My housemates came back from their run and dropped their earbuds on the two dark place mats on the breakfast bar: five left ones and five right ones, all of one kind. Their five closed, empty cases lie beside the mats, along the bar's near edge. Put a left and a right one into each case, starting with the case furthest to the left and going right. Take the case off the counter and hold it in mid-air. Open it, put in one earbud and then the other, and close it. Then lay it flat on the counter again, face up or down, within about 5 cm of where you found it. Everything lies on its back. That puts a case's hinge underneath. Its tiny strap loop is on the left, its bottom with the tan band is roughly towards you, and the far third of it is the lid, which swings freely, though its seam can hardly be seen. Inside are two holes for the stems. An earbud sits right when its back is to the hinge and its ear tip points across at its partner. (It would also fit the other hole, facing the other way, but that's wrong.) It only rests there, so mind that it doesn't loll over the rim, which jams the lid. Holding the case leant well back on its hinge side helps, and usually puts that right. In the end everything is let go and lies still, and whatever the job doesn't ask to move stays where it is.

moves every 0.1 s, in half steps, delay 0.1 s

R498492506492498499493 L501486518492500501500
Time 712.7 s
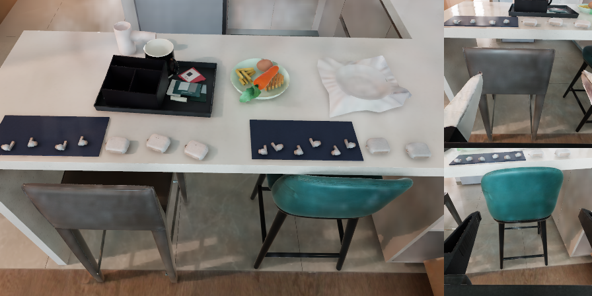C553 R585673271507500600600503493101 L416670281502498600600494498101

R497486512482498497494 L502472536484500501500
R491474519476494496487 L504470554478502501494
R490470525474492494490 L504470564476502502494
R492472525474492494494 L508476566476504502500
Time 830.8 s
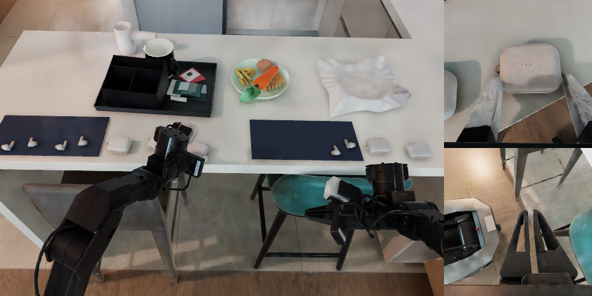C553 R547675331424558529535499594008 L483689384536557574590500456060

L495448486
L497452492
L500466500506500498490
L500488502
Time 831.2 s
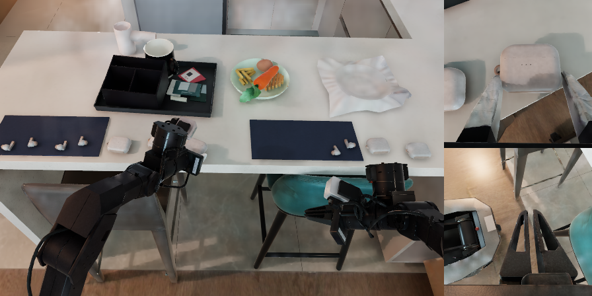C553 R547675331424558529535499594008 L482683382536558573590500456060

hold
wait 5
R500500500500498498500 L509490487504510498490
R500500500498498494500 L520480475508518495490
R500502502495498488500 L533478460512524493490
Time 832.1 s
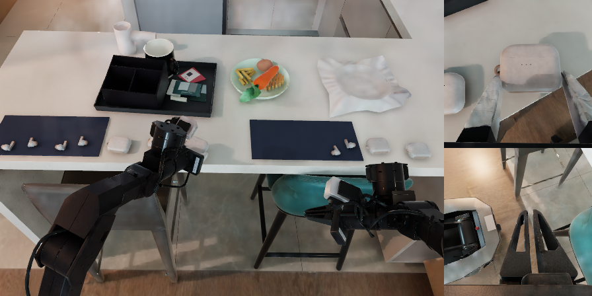C553 R548675331424558529535499594008 L484682381540555573588500452060

R498504502495496484500 L545474451515528491490
R496504502495494484500 L554486444513532489490
R494506500493492484500 L556494444511532489490
R496506500493494484500 L553498448511532489490
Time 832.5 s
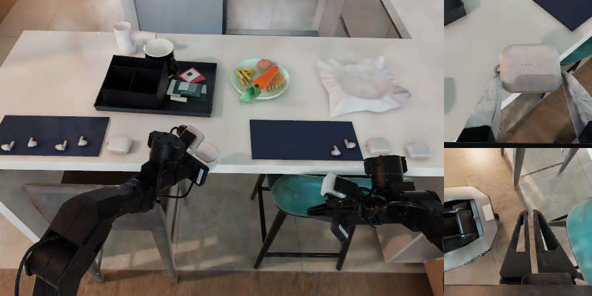C553 R549674331430566526533498594008 L492678373557545568576500436060

R496504502493494486500 L555500448511532489490
R496504500493494486500 L557504448511532487490
R496506502493494484500 L559506448509532487490
R494506500495494484500 L557512450507532487490
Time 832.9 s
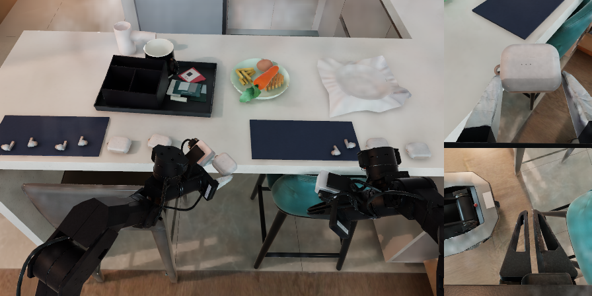C553 R549674331437575521530499595008 L505677361577532555558501418060

R494506502495494484500 L557518452507532487490
R494506500493494484500 L557520454507530485490
R494506500493494484500 L557520452505532486490
R496506500495492484500 L559522452503532486490
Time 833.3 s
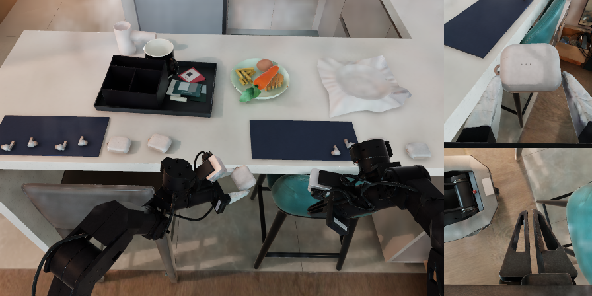C553 R549675332445581517528499596008 L515678353589522540541501409060

R496506500495492484500 L559522456503532486490
R496506502495494484500 L561522458503532486490
R494506502495494484500 L562520462503532484490
R494506500495494484492 L562520462501532482490
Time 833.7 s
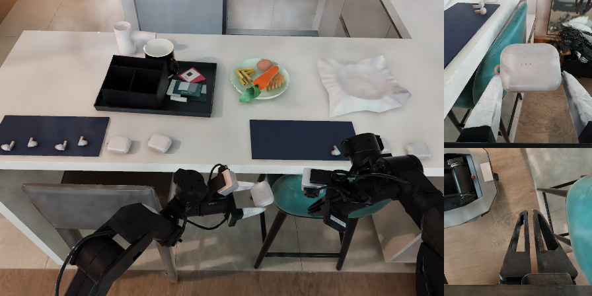C553 R550675332453587514525498597008 L526681345598511519519500402060

R494506500495494484492 L562524464501532484490
R494506500495494492500 L539520477501518492490
R494506500 L535518482499516492490
R496506498 L539512481499520488490
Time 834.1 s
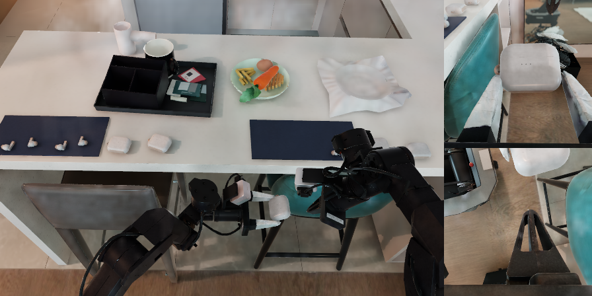C553 R550675332460591511523498597000 L536685338600502501501499400060

R498504498 L541512481501520488490
R498504498 L525516486500512496490
R498504498 L519514489500510496490
R498502500 L519506491500510494490
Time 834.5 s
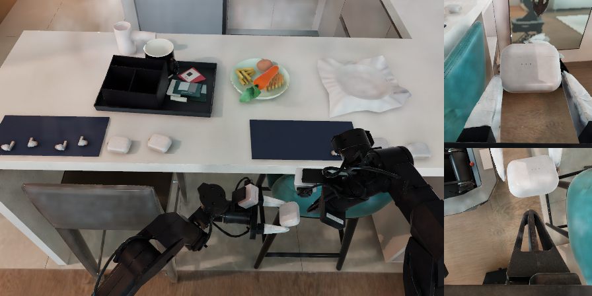C553 R550675332460591510522499598000 L541687336600496491491500400060

R498502500 L521506491500510494490
L519510489498510496490
L517510491500508496490
L516506493500508496490
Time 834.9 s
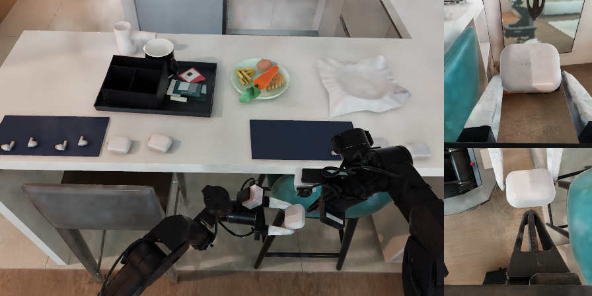C553 R549676332460591510522499598000 L545688334599493485485500401060

L516506493500508496490
L514506493500508496490
L510504493
L506502496
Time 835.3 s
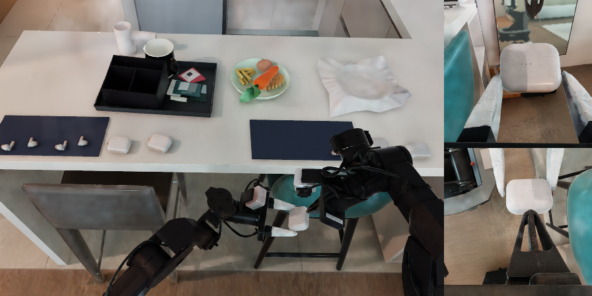C553 R549676332460591510522499598000 L547689333598490480480500402060

L502500496
hold
hold
hold
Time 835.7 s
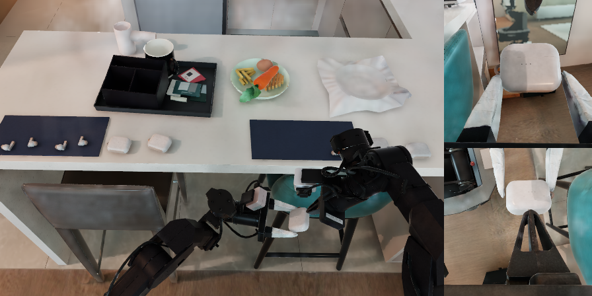C553 R549676332460591510522499598000 L547690333597490480480500402060

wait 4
R492510503
R484520505
R482530505500498502500
R486536503498498504500
R496528500
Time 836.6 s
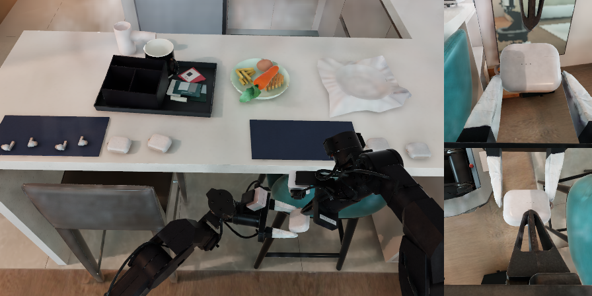C553 R547679333459591510520499598000 L547690333597490480480500402060

R504518498
R506508498
R508504499
R514500497
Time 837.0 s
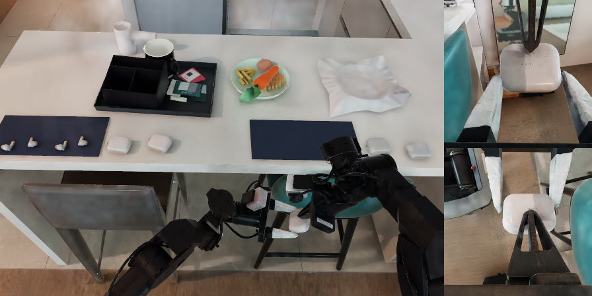C553 R546683333457590508520501598000 L547690333597490479479500402060

R516500497
R522500499
R524500498
R526502496
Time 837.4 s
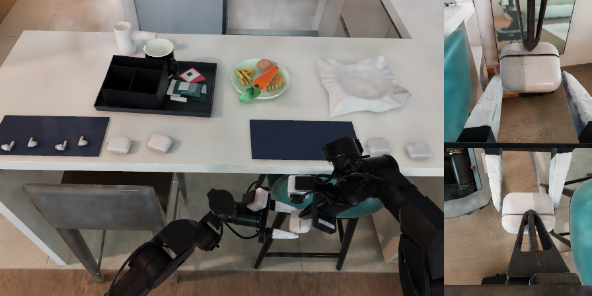C553 R547683333457590508519500598000 L548690332597490479479499402060

R524504496
R522506497
R520508497
R520508497
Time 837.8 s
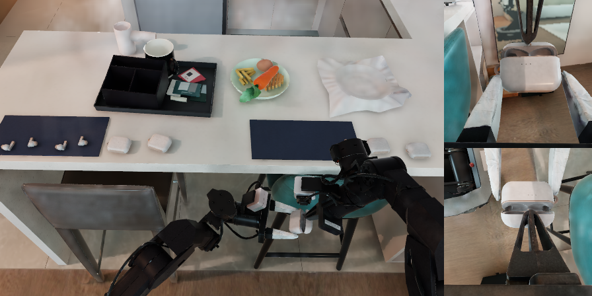C553 R550683332457590509519499598000 L548690332597490479479499402060

R518508497 L500494500
R514494497500502498514 L500496500
R512480499500502498509 L500496500
R502462502502502500514
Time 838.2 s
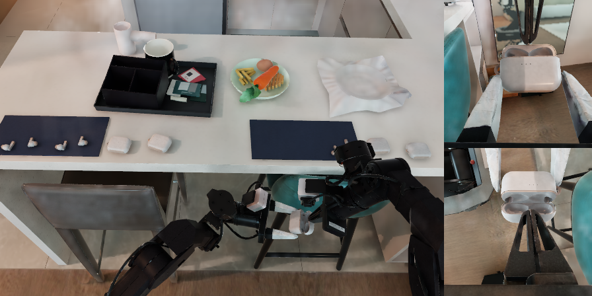C553 R552683331458590508520500598006 L547690332597490479479500402060

R494450506502502500508 L502504502
R496466506502502500505 L500510502
R498488506 L500510502
L500508500
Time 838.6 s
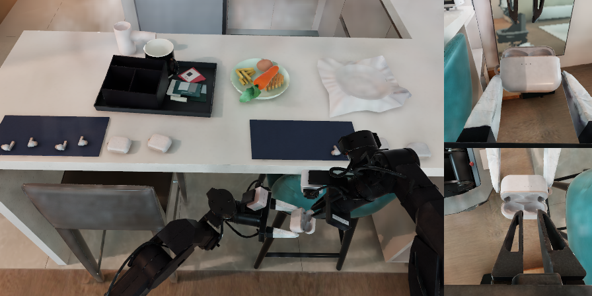C553 R552676332458590510520499598017 L548688332597489479479501402060

L500506500
hold
hold
hold
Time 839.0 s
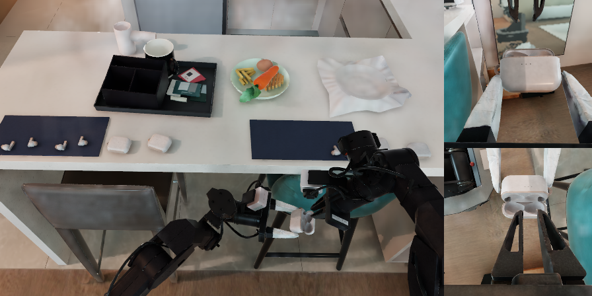C553 R552676332458590510520499598017 L548689332597490479479500402060

hold
hold
R511490507500504504500
R521482513500510506500
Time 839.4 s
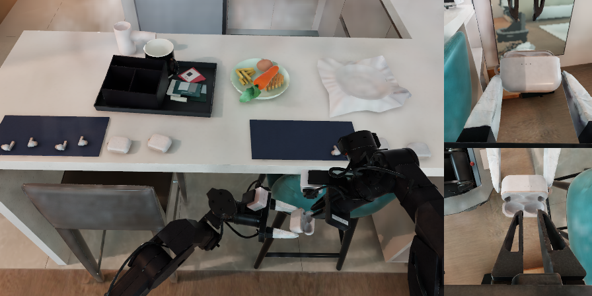C553 R552676332458590509521500598017 L548689332597490479479500402060

R534480530505522512507
R545482541507530518507
R547486547509532519508
R547492545509534519505
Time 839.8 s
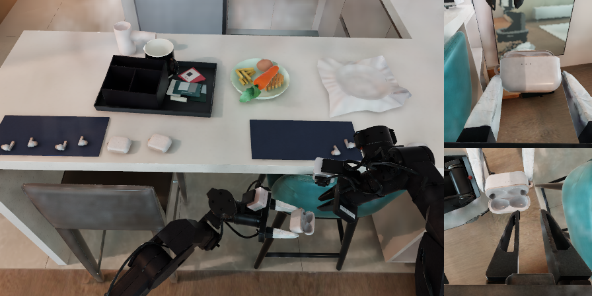C553 R558674339451585519537501593025 L548689332597490479479500402060

R545494545511532519506
R545494545513532517500
R545498545513534517506
R541500545513532517500
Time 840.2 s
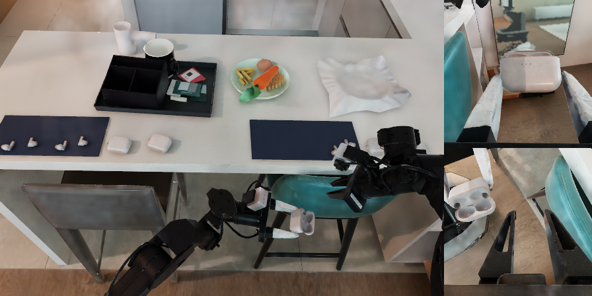C553 R565674347447577534555501583031 L548689332597490479479500402060

R541500545515532515500
R541502545517532513500
R541502545519532513500
R541502545519532513500
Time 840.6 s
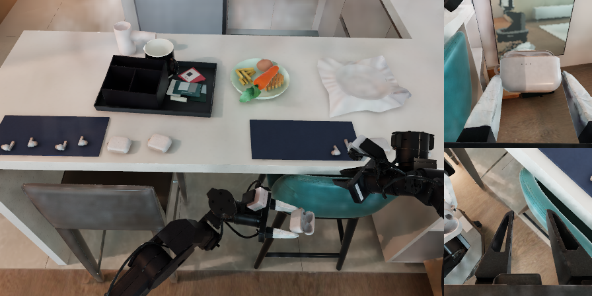C553 R572675358449566556575501567034 L548689332597490479479500402060

R539504545519532511500
R537506546519530511500
R533508548519530509500
R531512548519530509500
